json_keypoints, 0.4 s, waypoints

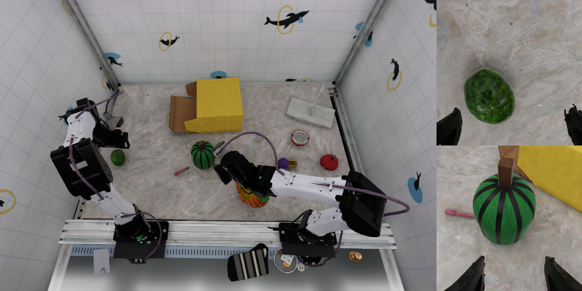R 226 12 151, 63 50 -60, 66 -75 6, 49. L 317 432 112, 14 -9 -99, -11 -99 7, 83. Camera -165 -14 946, 50 4 -87, 2 -100 -3
{"right": {"points": [150.8, -48.6, 222.2, 203.3, 37.5, 148.4, 248.9, -14.4, 152.8]}, "left": {"points": [300.0, 441.8, 229.9, 311.6, 380.5, 115.3, 322.5, 482.6, 107.9]}}

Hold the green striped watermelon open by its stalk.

{"right": {"points": [150.0, -17.4, 240.4, 221.3, 67.7, 183.9, 257.8, 11.8, 185.3]}, "left": {"points": [312.3, 458.1, 225.5, 315.0, 402.4, 106.8, 314.2, 508.6, 104.4]}}
